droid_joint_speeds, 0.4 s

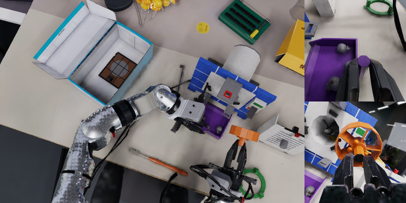R joints 12 -4 -1 -41 -25 4 9, 295 -159 145, 97 7 23, -6 -85 52, 13. L joints -74 27 -70 41 -50 2 -62, 323 -70 45, -12 -86 -49, -99 13 1, 14. Camera 140 12 807, 25 11 -96, 39 -92 0

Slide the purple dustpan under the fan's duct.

[0.00, 0.00, 0.00, 0.00, 0.00, 0.00, 0.00, 1.00, -0.06, -0.26, 0.02, 0.57, 0.04, -0.21, -0.22, 1.00]
